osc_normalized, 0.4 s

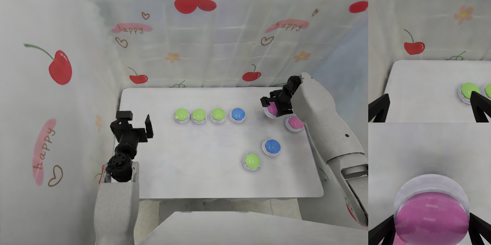R 584 -386 95, 0 0 -100, 99 13 0, 78. L 441 244 295, 92 0 -39, 1 -100 1, 89. Base. Head 0 66. Camera 160 59 901, 40 1 -92, 0 -100 -1

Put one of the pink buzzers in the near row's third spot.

[-0.228, 0.595, -0.029, -0.006, 0.015, 0.323, -0.33, 0.000, 0.000, 0.000, 0.000, 0.000, 0.000, -0.98, 0.000, 0.000, 0.000, 0.000, 0.000]
